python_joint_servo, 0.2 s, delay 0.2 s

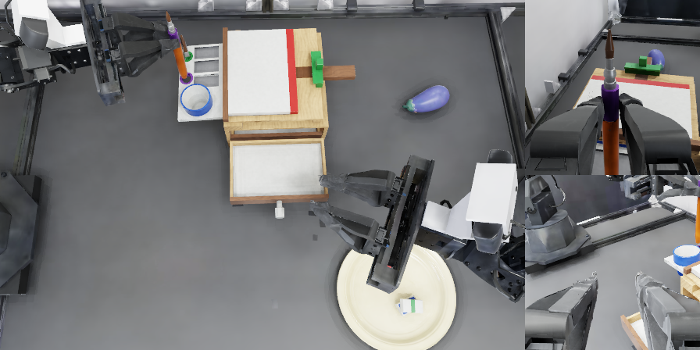R joints 20 -5 53 54 -59 -23, 5 -57 229, 41 91 -5, 90 -41 -17, 27. L joints 52 -4 57 47 -57 -24, 228 136 201, 26 -96 -9, -97 -26 -3, 11. Camera -116 8 679, 30 1 -95, -1 -100 -1
right.servo_j([0.350, -0.083, 0.926, 0.941, -1.027, -0.405])
right.gripper.move(0.027)
left.servo_j([0.915, -0.070, 1.000, 0.816, -0.999, -0.425])
left.gripper.move(0.011)

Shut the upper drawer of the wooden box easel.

right.servo_j([0.175, -0.182, 0.983, 0.563, -0.723, 0.031])
right.gripper.move(0.022)
left.servo_j([0.921, -0.054, 1.004, 0.796, -1.004, -0.418])
left.gripper.move(0.000)
